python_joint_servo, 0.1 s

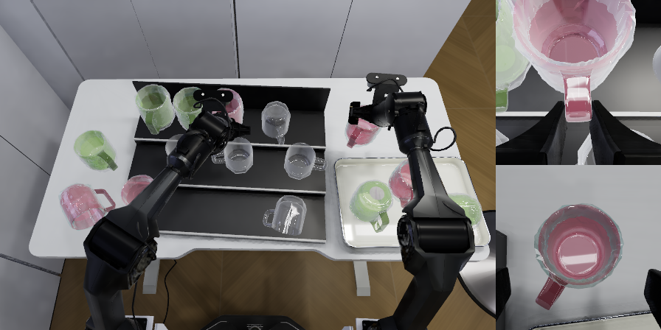R joints 1 114 -105 -2 56 7, 511 -307 156, 50 -7 -86, -11 -99 1, 99. L joints -30 112 -105 16 55 -34, 475 80 159, 57 -3 -82, -4 -100 0, 18. Camera -7 -7 881, 46 3 -89, 2 -100 -2
right.servo_j([0.022, 1.997, -1.831, -0.043, 0.972, 0.122])
right.gripper.move(0.099)
left.servo_j([-0.526, 1.961, -1.837, 0.284, 0.963, -0.588])
left.gripper.move(0.018)

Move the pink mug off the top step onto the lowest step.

right.gripper.move(0.100)
left.servo_j([-0.516, 1.976, -1.864, 0.276, 0.971, -0.574])
left.gripper.move(0.000)
